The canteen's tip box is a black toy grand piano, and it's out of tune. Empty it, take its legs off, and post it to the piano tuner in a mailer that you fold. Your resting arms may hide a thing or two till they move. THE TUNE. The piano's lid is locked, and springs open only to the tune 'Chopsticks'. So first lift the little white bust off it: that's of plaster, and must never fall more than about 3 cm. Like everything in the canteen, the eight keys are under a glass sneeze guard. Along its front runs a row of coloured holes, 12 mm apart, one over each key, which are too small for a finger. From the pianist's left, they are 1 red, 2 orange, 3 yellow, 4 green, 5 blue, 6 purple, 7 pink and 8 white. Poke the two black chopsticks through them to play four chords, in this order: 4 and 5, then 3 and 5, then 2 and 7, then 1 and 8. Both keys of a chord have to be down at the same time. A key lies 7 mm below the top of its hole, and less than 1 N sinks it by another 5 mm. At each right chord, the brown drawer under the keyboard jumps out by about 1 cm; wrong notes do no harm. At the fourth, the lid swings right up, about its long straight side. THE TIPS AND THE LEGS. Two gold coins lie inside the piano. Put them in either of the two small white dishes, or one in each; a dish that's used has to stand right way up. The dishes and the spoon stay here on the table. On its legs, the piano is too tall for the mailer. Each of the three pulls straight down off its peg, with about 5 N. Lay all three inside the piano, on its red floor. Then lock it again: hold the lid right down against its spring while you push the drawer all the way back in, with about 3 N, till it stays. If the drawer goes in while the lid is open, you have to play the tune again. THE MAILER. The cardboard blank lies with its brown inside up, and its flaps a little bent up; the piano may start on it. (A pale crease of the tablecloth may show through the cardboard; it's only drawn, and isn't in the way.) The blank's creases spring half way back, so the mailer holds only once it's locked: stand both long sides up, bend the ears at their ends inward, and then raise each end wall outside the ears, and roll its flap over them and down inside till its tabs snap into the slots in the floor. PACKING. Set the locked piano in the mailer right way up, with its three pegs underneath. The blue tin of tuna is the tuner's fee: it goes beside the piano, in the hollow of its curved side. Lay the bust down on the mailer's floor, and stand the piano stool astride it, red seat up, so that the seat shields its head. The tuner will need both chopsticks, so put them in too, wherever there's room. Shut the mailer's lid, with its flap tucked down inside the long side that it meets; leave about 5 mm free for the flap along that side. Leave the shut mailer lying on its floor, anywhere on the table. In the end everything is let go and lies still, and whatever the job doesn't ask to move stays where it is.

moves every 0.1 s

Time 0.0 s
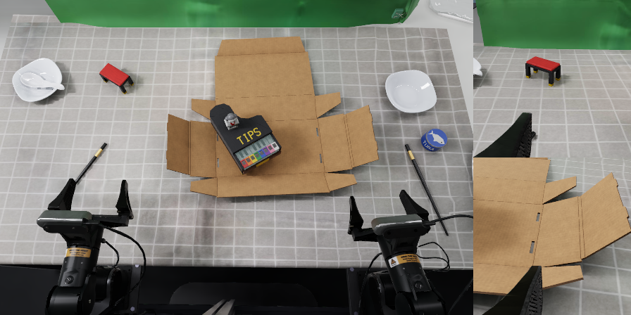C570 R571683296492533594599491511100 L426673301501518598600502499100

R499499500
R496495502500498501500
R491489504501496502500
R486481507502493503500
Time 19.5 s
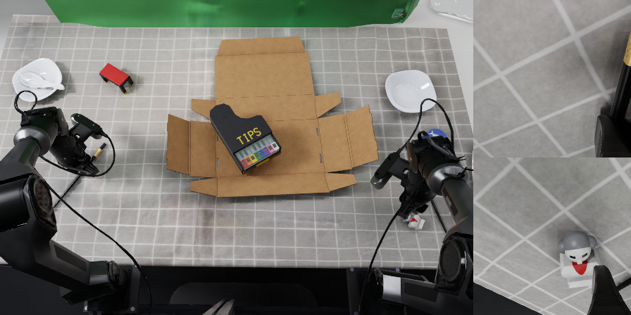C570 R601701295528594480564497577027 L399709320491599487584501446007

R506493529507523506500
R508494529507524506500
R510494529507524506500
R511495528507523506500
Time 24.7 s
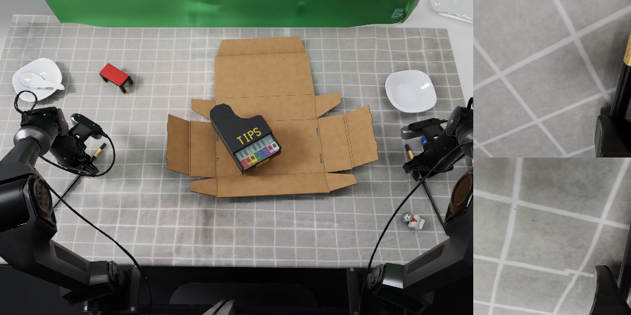C570 R611710315504599488596500527026 L399709320491599487584501446007

R501512496
R501509496
R501507497
R501506497
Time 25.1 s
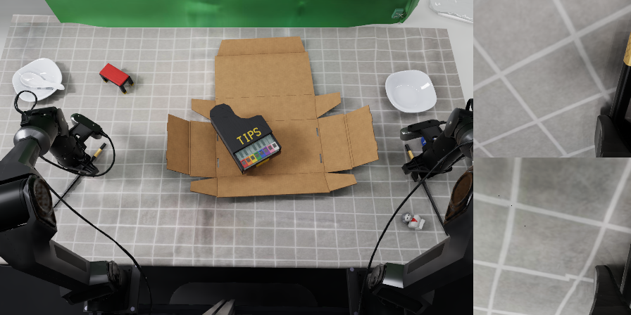C570 R611711315504599488596500527026 L399709320491599487584501446007

R501506497
R501506497
R501506497
R501506497
R501505497
R500505497
R500505497
R500504497
R501504497
R500505497
R500505497
R500505497
R500505497
R500505497
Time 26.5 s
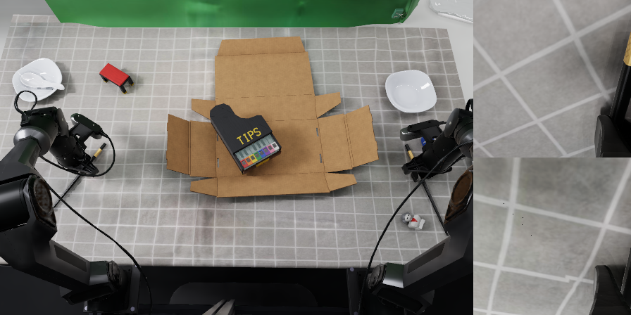C570 R611711315504599488596500527026 L399709320491599487584501446007

R500504497499499500474
R500504497499499500474
R501504498499499500488
R501504498499499500494
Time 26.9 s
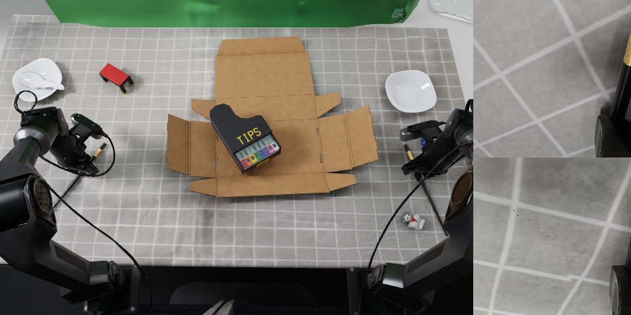C570 R611712314503599487596500527006 L399709320491599487584501446007

R501504498499499500494
R501504498499499500494
R501501498
R501498498
R501496498
R501494498
R502494499
R502494499
R502495499
R501495500
R501494500
R501494500
R501495500
R501495500
R501495500
R501495500
R501495500
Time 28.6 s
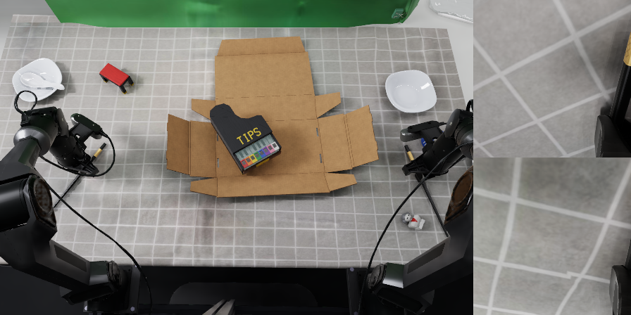C570 R611711314503599487596501528006 L399709320491599487584501446007

R501495501
R501495502
R501496502
R501496503
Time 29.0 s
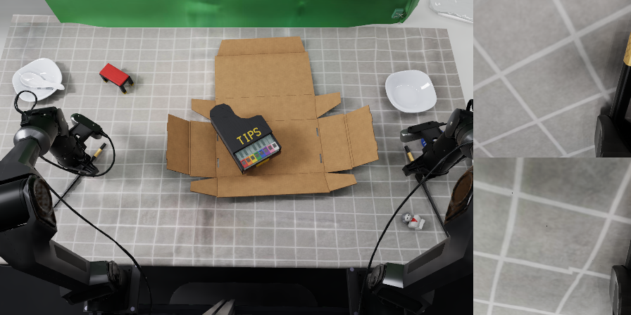C570 R611711313503599486596501528006 L399709320491599487584501446007

R501496503
R501485502 L500489500
R501474502 L501478500
R501465503 L500468500
R501462502 L500465502
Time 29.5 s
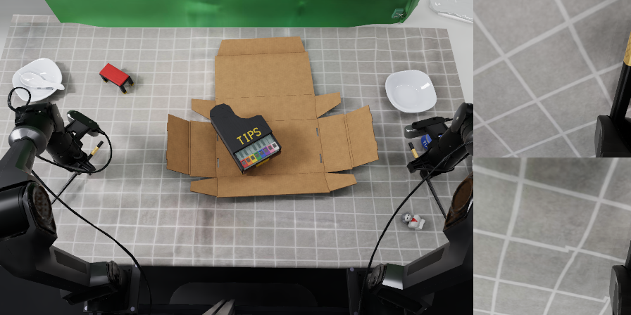C570 R611704314503599486596501528006 L399703319491599487584501446007

R500461514509498496494 L500464514508501504495
R499459525516497493494 L499464527515501507495
R495462535521496492494 L501468536520501508495
R492464540523495492494 L503472541523501509495
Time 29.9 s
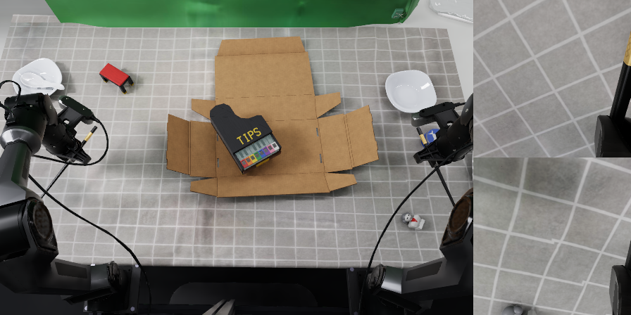C570 R611694318509600496595493531006 L399694324487599497584510447007

R494475531517497494494 L502481532517501507495
R491476531518497494494 L504482533518502506495
R488474534520497494494 L507481535520502506495
R490478528517497496494 L506483531517502505495
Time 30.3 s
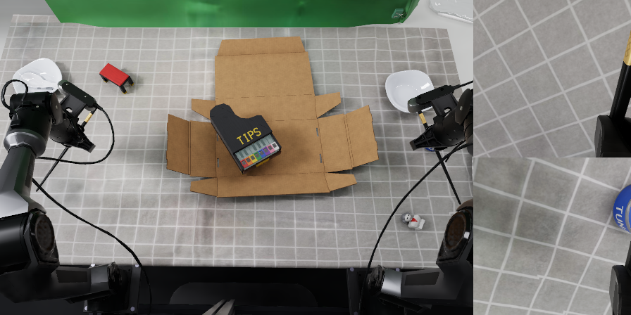C570 R608686329516597518592479533006 L401688334481596519583527450007

R486477528518497497494 L510482531518502505495
R482475528520496497494 L513481532520503504495
R484479524517497498494 L512483527517503503495
R480477525518497499494 L515481528518503502495
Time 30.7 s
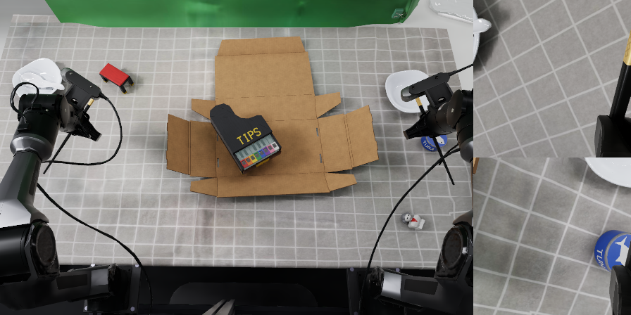C570 R604680337518592535589470533006 L404683342478591536581537455007

R477475526519497499494 L519479530519504501495
R479478522517497500494 L517482526517503501495
R476475522518496501494 L520480526518504500495
R473473522520496501494 L524478527520505499495
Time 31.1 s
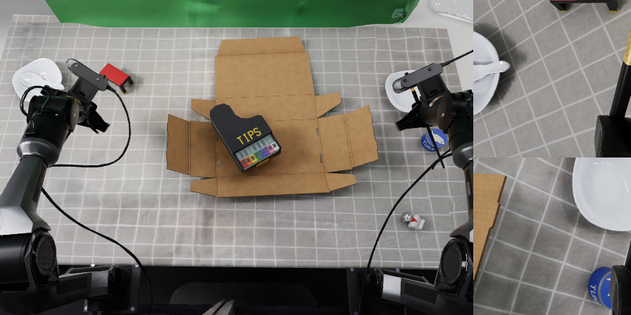C570 R599674342518586548588464532006 L409679348479584549580544459007

R475476519518497502494 L523479524518505499495
R471474519518496503494 L526477523518506497495
R469473518519495503494 L530475523519507496495
R472475515517496503494 L528477520517506496495
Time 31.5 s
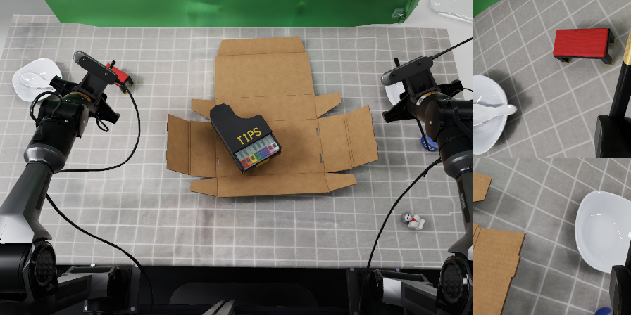C570 R590668348514576563587460530006 L416674354484575564579548463007

R469474514518495505494 L532476518517507495495
R465472512519494506494 L535475517518508494495
R469474510517495506494 L532477515516507495495
R465473508517494508494 L535476513516508493495
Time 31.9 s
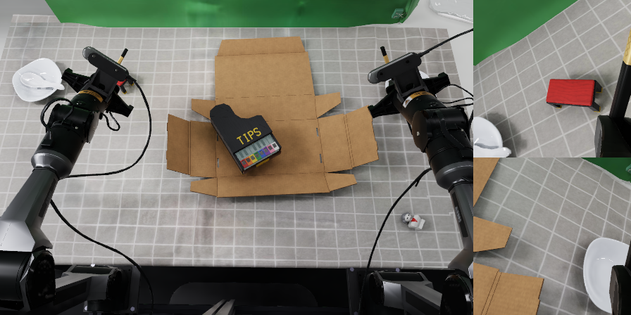C570 R579661352506564577586457529006 L426668359494563577580549466007

R462473506517494509494 L539474510517509492495
R465475505516494509494 L536476509515509493495
R463474502516494510494 L539476506515510491495
R461473500516493511494 L542475504515511490495
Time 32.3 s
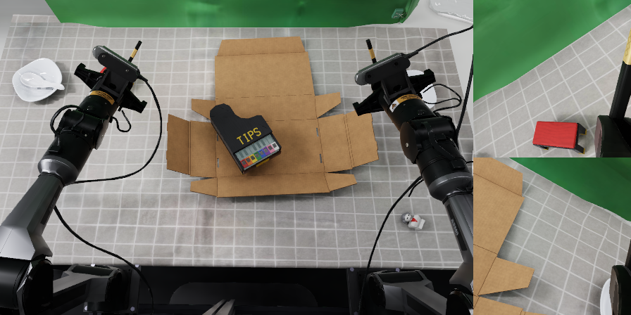C570 R569655353496552585587459529006 L437662361505552585581548466007

R465476499515494511494 L539477502513510491495
R463476496515493512494 L540476500513511490495
R460476493514492514494 L542475497513512489495
R465477492513493513494 L539478496511511489495
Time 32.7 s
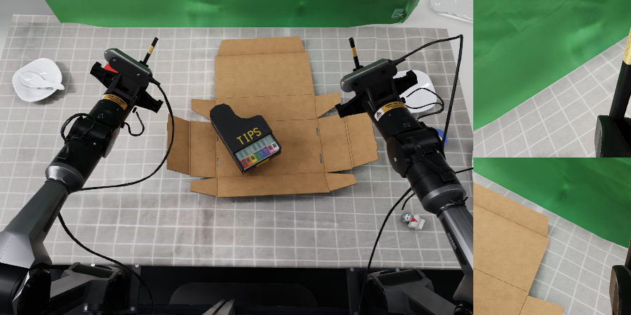C570 R557651352484540590588464531006 L448657361519540590582543463007

R465478490512492514494 L541477493511513489495
R463478487512491515494 L544478489510514488495
R467480487511492514494 L541480489509514489495
R466481484510491515494 L541480486509514488495
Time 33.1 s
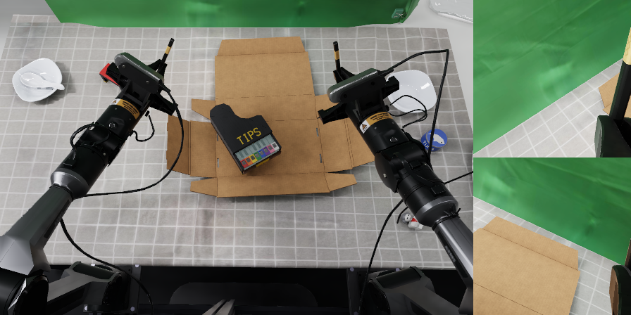C570 R547647349473529592589472535006 L458653358532531590582538458007

R464482480510490515494 L543480482508515488495
R468483481509491514494 L539482482508514489495
R468485478508490515494 L540482479507515488495
R468486475507490517494 L541483476506516488495
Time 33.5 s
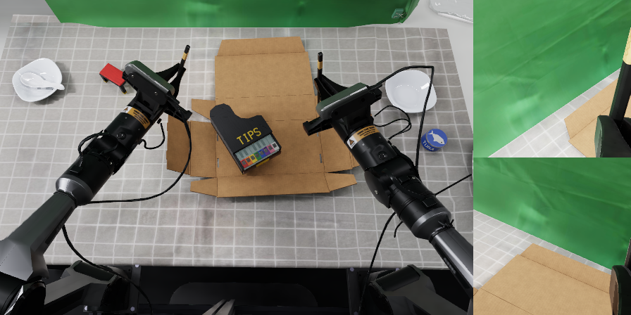C570 R535645343460517590588481543006 L470650353548520585580530448007

R472488477505491516494 L537484478505515489495
R472490474505490516494 L537485474504515489495
R473492471503489518494 L538485471504517488495
R477493474503490516494 L534487472503515489495
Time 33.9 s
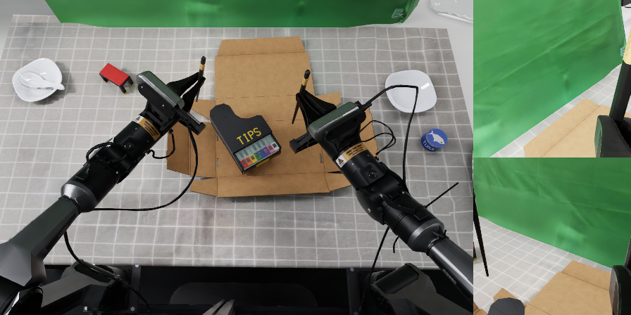C570 R526645335448508585585493552006 L480647346562512578575523438007

R478498472501490516494 L533488470502516489495
R477503468499489516494 L533489467501517488495
R479505469499490515494 L530490468501516489495
R486503481499494510494 L530492465500517489495
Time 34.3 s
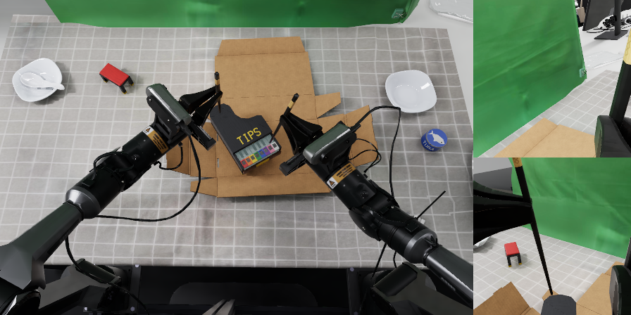C570 R519648326439503579579503561006 L488646338572506569568516428007

R492501493499497506494 L530493461499518489495
R496500500499499504494 L527494465499516490495
R496503501498499502494 L523498466498515492495
R496504502 L520501469497514493495
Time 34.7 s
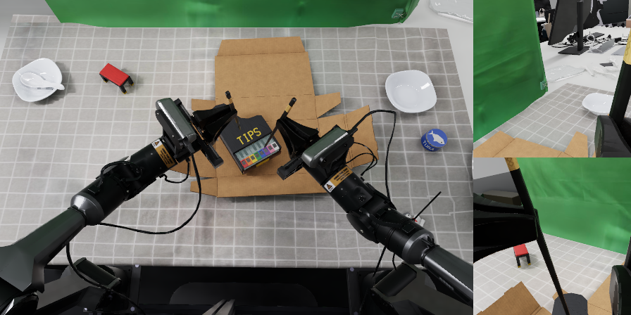C570 R518650325437503578578507562006 L496646327582500557557507418007

R496504502 L518503471497513494495
R496503502499500501494 L516502475497512495495
R497501501 L513502480498510496495
R497500501 L511505487498507497495
